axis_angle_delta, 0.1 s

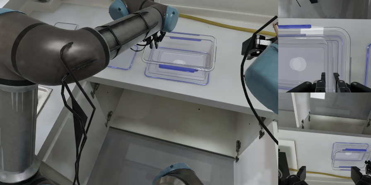R 374 -280 418, 50 -1 -87, 2 100 0, 87. L 704 35 109, -1 -15 -99, 6 99 -15, 19. Camera -14 -72 813, 54 15 -83, 17 -98 -7

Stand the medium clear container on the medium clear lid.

right gripper: 8.8
left position: 0.0 0.0 -0.7; rotation: 0.35 0.89 0.30 0.2; gripper: 1.9
